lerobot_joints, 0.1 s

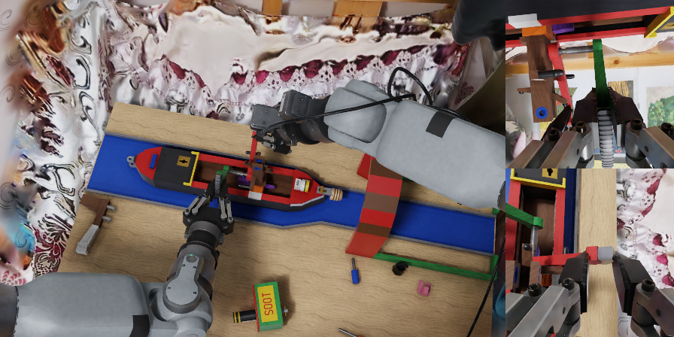R joints -135 -70 84 78 76 -21 -22, 626 64 280, 33 47 -82, 94 -17 29, 22. L joints -21 -41 96 -121 96 22 63, 536 131 250, 92 -15 -36, 16 99 1, 10. Camera 106 59 1290, 40 1 -92, 3 -100 0
{"right_j1.pos": -134.7, "right_j2.pos": -70.0, "right_j3.pos": 83.6, "right_j4.pos": 77.7, "right_j5.pos": 75.6, "right_j6.pos": -20.6, "right_j7.pos": -22.0, "right_grip.pos": 22, "left_j1.pos": -21.4, "left_j2.pos": -41.0, "left_j3.pos": 96.0, "left_j4.pos": -121.4, "left_j5.pos": 96.0, "left_j6.pos": 21.9, "left_j7.pos": 62.7, "left_grip.pos": 10}

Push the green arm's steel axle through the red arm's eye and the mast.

{"right_j1.pos": -134.8, "right_j2.pos": -70.0, "right_j3.pos": 83.6, "right_j4.pos": 77.7, "right_j5.pos": 75.6, "right_j6.pos": -20.6, "right_j7.pos": -22.0, "right_grip.pos": 0, "left_j1.pos": -21.0, "left_j2.pos": -42.1, "left_j3.pos": 95.7, "left_j4.pos": -121.4, "left_j5.pos": 96.1, "left_j6.pos": 22.0, "left_j7.pos": 63.6, "left_grip.pos": 0}
